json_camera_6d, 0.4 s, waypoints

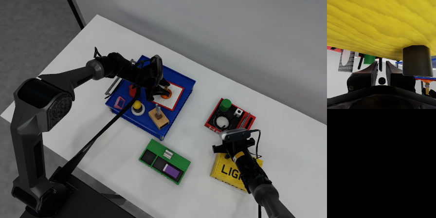R 236 89 788, -11 -52 85, -98 19 -1, 15. L 10 -76 783, 76 28 59, 2 -91 41, 29. Camera 835, 0 -39 -92
{"right": {"position": [0.236, 0.089, 0.788], "rotation": [0.158, 0.832, 0.532, -0.981, 0.193, -0.010], "gripper": 0.015}, "left": {"position": [0.010, -0.076, 0.783], "rotation": [-0.647, 0.298, 0.702, 0.019, -0.914, 0.406], "gripper": 0.029}}

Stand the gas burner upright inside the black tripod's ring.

{"right": {"position": [0.238, 0.089, 0.772], "rotation": [0.163, 0.817, 0.554, -0.980, 0.201, -0.008], "gripper": 0.014}, "left": {"position": [0.008, -0.079, 0.784], "rotation": [-0.648, 0.309, 0.696, 0.002, -0.913, 0.407], "gripper": 0.021}}
